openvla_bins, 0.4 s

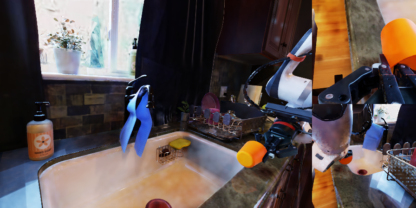R 367 183 515, -75 59 -31, -52 -22 83, 7. Camera 516, 8 -98 -18

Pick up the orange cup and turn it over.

123 132 122 124 127 132 0
